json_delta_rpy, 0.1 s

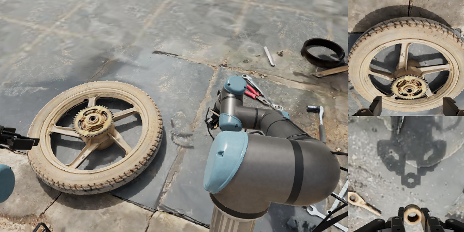R 654 -173 77, 16 12 -98, -59 81 0, 28. L 331 421 352, 55 -16 -82, 29 96 0, 87. Camera -29 -69 966, 63 7 -78, 12 -99 0

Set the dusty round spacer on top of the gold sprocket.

{"right": {"position": {"x": -3.5, "y": 27.1, "z": 9.3}, "grip": 0.00}}
